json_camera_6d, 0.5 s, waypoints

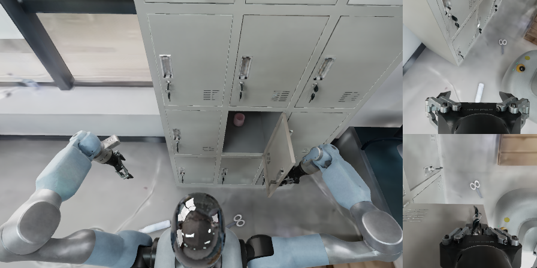R 402 246 1182, -38 53 76, -2 82 -57, 17. L -337 163 1084, 26 42 87, 50 71 -50, 103. Camera 1778, 0 -56 -83
{"right": {"position": [0.402, 0.246, 1.182], "rotation": [0.927, 0.231, 0.297, -0.021, 0.819, -0.574], "gripper": 0.017}, "left": {"position": [-0.337, 0.163, 1.084], "rotation": [0.824, -0.565, 0.032, 0.504, 0.708, -0.495], "gripper": 0.103}}

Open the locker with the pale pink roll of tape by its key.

{"right": {"position": [0.420, 0.241, 1.185], "rotation": [0.924, 0.176, 0.340, 0.051, 0.822, -0.567], "gripper": 0.000}, "left": {"position": [-0.337, 0.164, 1.084], "rotation": [0.829, -0.558, 0.028, 0.497, 0.713, -0.495], "gripper": 0.103}}
